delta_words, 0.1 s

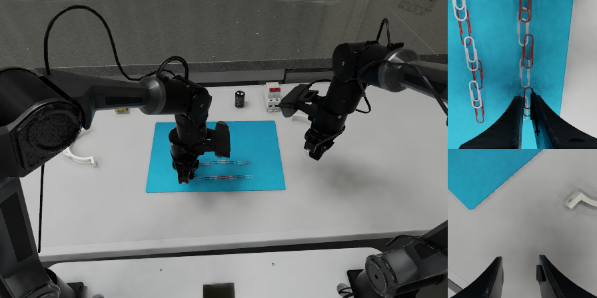R 200 497 417, 0 100 -3, 63 2 78, 26. L -82 566 407, -1 100 -1, 2 -1 -100, 8. Camera 596, 0 76 64, 100 0 0

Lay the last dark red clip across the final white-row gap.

R right 0 tipaway 0 open 1 L right 1 down 5 away 1 tipright 1 close 8
